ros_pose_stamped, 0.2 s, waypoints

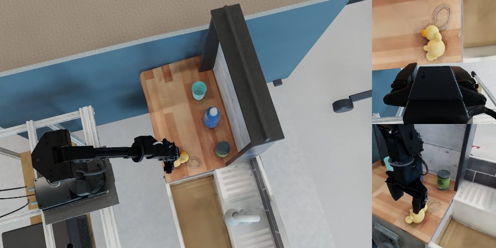R 240 -10 89, 0 1 -100, -15 -99 -1, 50. Camera 245 -163 1109, 8 22 -97, 96 -29 1
pose: {position: {x: 0.2404, y: -0.0102, z: 0.0891}, orientation: {x: -0.997, y: 0.077, z: -0.001, w: 0.006}}
gripper: {position: 0.0504}

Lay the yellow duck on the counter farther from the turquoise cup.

pose: {position: {x: 0.2224, y: -0.0080, z: 0.1085}, orientation: {x: -0.998, y: 0.069, z: -0.014, w: -0.004}}
gripper: {position: 0.0508}
